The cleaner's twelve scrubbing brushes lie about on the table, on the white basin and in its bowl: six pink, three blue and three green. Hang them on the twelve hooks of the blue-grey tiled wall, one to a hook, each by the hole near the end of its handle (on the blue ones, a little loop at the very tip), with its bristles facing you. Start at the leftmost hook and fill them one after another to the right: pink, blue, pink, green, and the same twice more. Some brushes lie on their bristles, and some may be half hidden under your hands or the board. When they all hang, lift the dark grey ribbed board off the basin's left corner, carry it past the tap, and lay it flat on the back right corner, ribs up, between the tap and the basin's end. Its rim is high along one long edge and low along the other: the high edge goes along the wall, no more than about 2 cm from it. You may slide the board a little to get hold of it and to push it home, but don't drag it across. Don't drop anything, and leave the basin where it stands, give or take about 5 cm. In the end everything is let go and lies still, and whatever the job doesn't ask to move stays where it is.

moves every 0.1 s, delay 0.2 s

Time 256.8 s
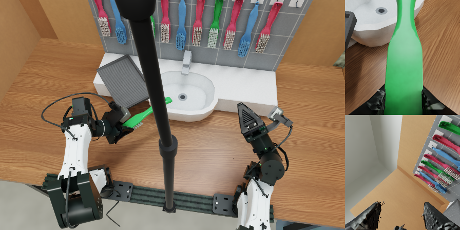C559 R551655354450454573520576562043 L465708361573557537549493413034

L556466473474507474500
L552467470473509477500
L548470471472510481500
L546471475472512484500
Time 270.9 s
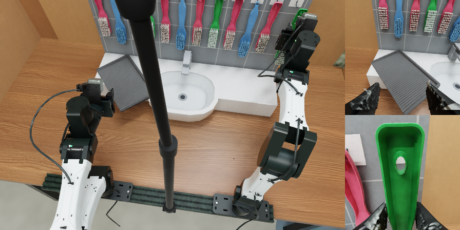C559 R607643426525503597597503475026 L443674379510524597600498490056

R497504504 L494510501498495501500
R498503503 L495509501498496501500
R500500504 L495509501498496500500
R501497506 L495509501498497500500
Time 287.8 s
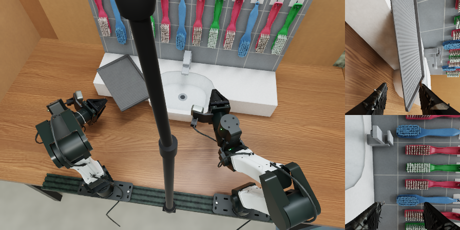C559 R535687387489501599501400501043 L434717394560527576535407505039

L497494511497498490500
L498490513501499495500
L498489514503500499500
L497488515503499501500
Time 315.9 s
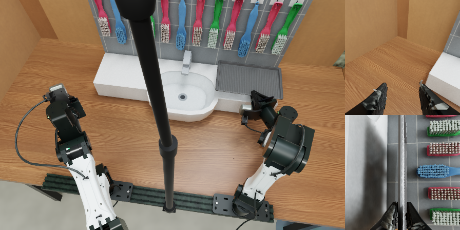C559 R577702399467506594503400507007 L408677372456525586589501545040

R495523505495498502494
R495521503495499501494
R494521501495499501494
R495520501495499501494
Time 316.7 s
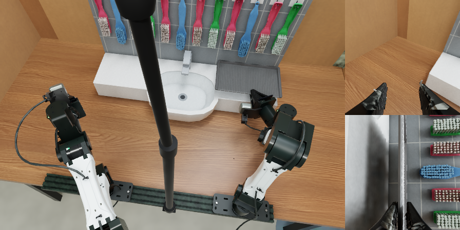C559 R577704401466506594504400508007 L408677372456525586589501545040

R499506499
R499504498
R499504498
R499504498
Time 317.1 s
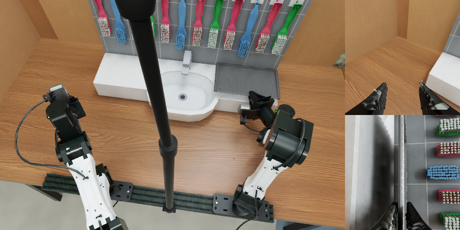C559 R577707402466508594504401510007 L408677372456525586589501545040

R499503498
R499502498
R499502498
R499502498
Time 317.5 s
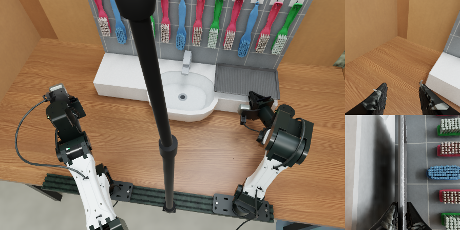C559 R577707402466509594504401511007 L408677372456525586589501545040

R499501499
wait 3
R500504505
R500506509
R500507510500499501494
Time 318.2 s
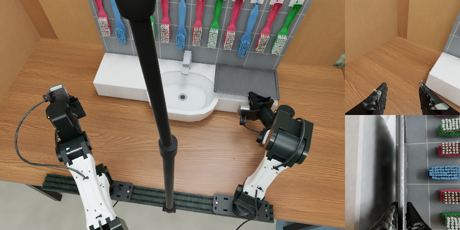C559 R577708401466509594504401511007 L408677372456525586589501545040

R502503511
R504498513
R504499513
R503500512
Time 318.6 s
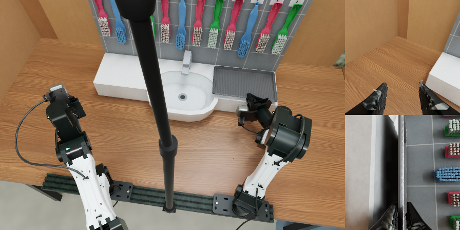C559 R576712402465510593504401512007 L408677372456525586589501545040

R503502511
R504503510
R504502509
R503501507
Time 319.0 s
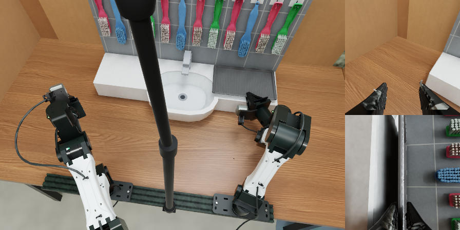C559 R576713404464509593503401510007 L408677372456525586589501545040

R503501506499500501520
R503501506499500501520
R503501506499501501514
R502504504497501502500
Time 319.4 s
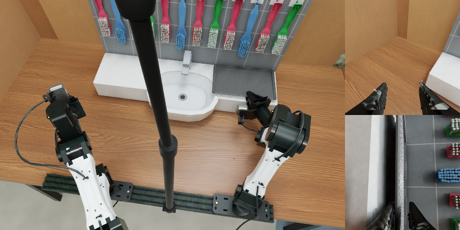C559 R576712405464508593503400509019 L408677372456525586589501545040

R502504503498501502500
R502504503498501502500
R502505503497501502500
R502505503497501502500
R502504503498501502500
R502504503498501502500
R502505503497501502500
R502505503497501502500
R502504503498501502500
R502504503498501502500
R502505504492501502500
R503505504487501503500
R503503505482501503500
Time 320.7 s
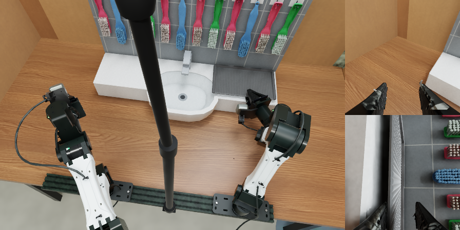C559 R576712406463508593502400509025 L408677372456525586589501545040

R503503505480501503500
R503501504479502502500
R502500504479502501500
R502498500481502500500
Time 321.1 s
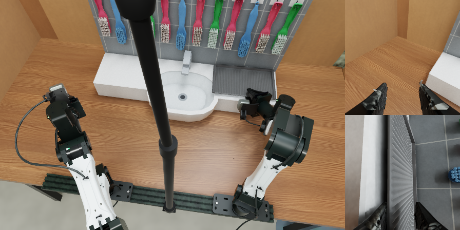C559 R576713407462526589508406532026 L408677372456525586589501545040

R502498497483501500500
R501498491490501499500
R500498486496501498500
R499500482
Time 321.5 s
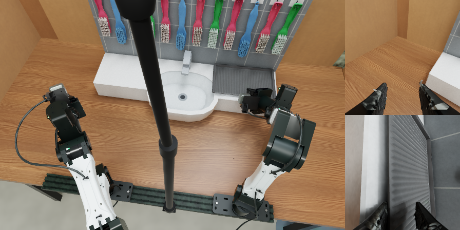C559 R577715408461546580512416553026 L408677372456525586589501545040

R498500478
R497496470
R497492463
R497480454501502503523
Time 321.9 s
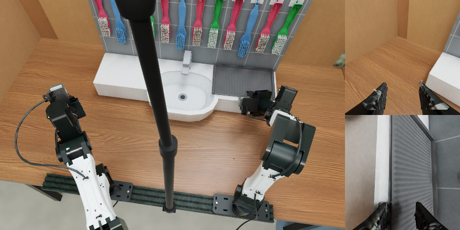C559 R575715403462548579510417555026 L408677372456525586589501545040

R498468449503504505523
R502466459505509510510
R507471472506513514500
R509482480504516519500
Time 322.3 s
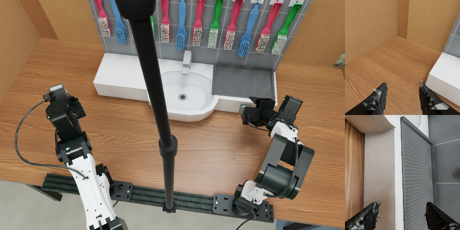C559 R575708390466547581513417554048 L408677372456525586589501545040

R510486482502518523500
R510485483502519524500
R512485483502519524500
R514486483502520524500
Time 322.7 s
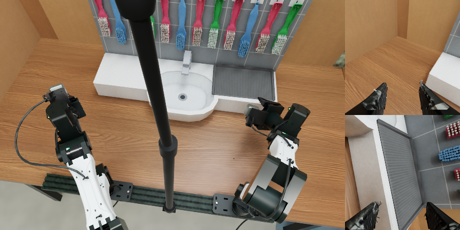C559 R579699384474536590531415543048 L408677372456525586589501545040

R516488484502521524500
R516488484502522524500
R518489484502522524500
R519488484503523523500
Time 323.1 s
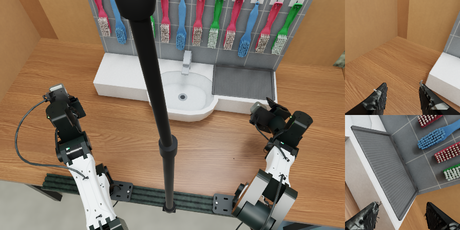C559 R583692380485526595553421530048 L408677372456525586589501545040

R521489485503523523500
R519491486503521521500
R519494487502519519500
R514500490500514514500
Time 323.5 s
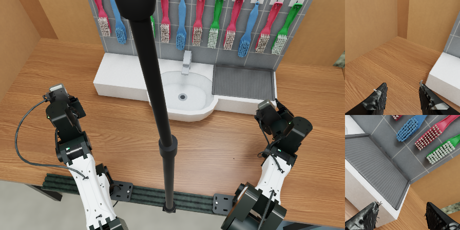C559 R588686376500519598571431513048 L408677372456525586589501545040

R511505493499509510500
R508507495499506506500
R506507496499504505500
R505507496499504504500
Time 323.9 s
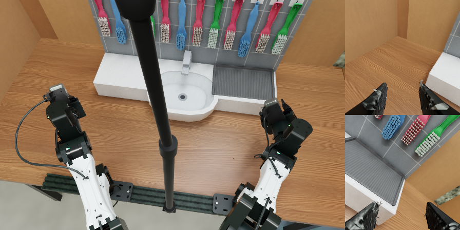C559 R591683375508517598579439504048 L408677372456525586589501545040

R504507496498503503500
R503505497499503502500
R502502498
R501502498
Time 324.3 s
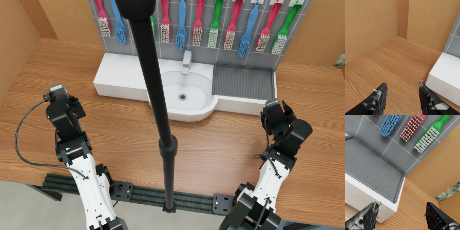C559 R592685374510519598581442503048 L408677372456525586589501545040

hold
hold
hold
hold
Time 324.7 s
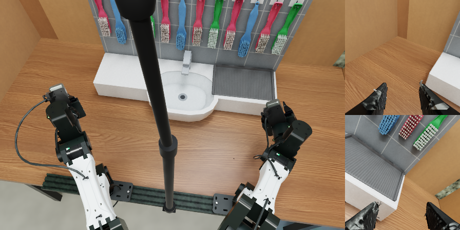C559 R593685373512519598582442501048 L408677372456525586589501545040

hold
hold
hold
hold
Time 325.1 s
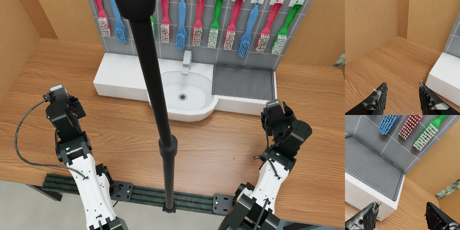C559 R593685373512519598582442501048 L408677372456525586589501545040

hold
hold
hold
hold
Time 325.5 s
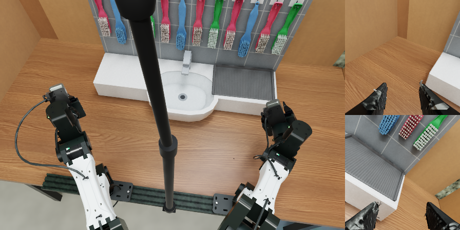C559 R593685373512519598582442501048 L408677372456525586589501545040

hold
hold
hold
hold
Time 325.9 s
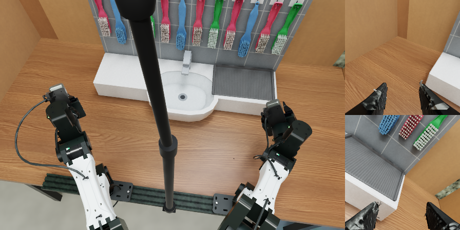C559 R593685373512519598582442502048 L408677372456525586589501545040

done
